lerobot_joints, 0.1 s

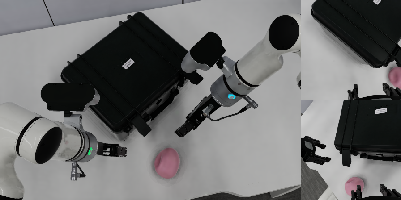R joints 42 121 -70 -60 35 94 -34, 349 -93 118, -3 44 -90, 66 -67 -35, 50. L joints -31 -118 106 91 -28 -89 -23, 323 97 105, 16 -21 -96, -25 -95 16, 61. Camera 106 38 824, 41 -8 -91, -19 -98 0
{"right_j1.pos": 41.6, "right_j2.pos": 120.5, "right_j3.pos": -69.5, "right_j4.pos": -60.2, "right_j5.pos": 34.8, "right_j6.pos": 94.2, "right_j7.pos": -34.0, "right_grip.pos": 81, "left_j1.pos": -30.9, "left_j2.pos": -117.6, "left_j3.pos": 106.5, "left_j4.pos": 90.6, "left_j5.pos": -28.2, "left_j6.pos": -89.0, "left_j7.pos": -22.8, "left_grip.pos": 100}

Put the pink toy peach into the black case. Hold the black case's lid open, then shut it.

{"right_j1.pos": 38.1, "right_j2.pos": 119.7, "right_j3.pos": -72.7, "right_j4.pos": -66.1, "right_j5.pos": 36.3, "right_j6.pos": 93.8, "right_j7.pos": -31.5, "right_grip.pos": 79, "left_j1.pos": -30.7, "left_j2.pos": -118.8, "left_j3.pos": 109.8, "left_j4.pos": 91.6, "left_j5.pos": -25.5, "left_j6.pos": -88.0, "left_j7.pos": -24.8, "left_grip.pos": 100}
